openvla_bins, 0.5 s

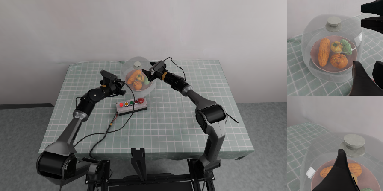R 26 -164 875, -72 -47 50, 68 -64 37, 67. L -114 -69 776, 48 -39 79, 85 43 -30, 17. Camera 884, -2 -54 -84

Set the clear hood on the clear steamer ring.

128 128 128 128 128 128 173 128 128 128 128 128 128 44
